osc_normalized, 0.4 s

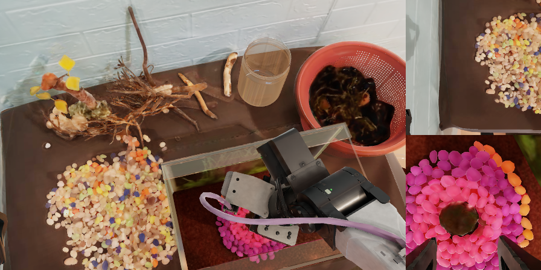R 247 -129 103, 16 21 -96, 86 -50 3, 42. L 275 277 296, 45 1 -89, 2 -100 0, 90. Camera 150 0 754, 37 -8 -92, -22 -98 0

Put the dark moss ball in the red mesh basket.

[-0.013, 0.002, -0.018, -0.011, 0.015, -0.127, 0.08, 0.000, 0.000, 0.000, 0.000, 0.000, 0.000, -1.00]
